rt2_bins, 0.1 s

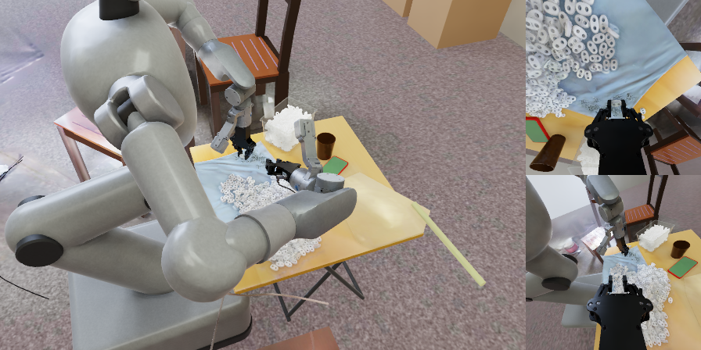R 301 -135 261, -12 90 -41, 96 0 -29, 22. L 298 145 48, 0 0 -100, -59 81 0, 20. Camera 1 -889 1052, 23 66 -72, 94 -33 0

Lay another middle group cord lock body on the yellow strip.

0 128 128 128 128 128 128 172 124 147 125 128 128 147 197
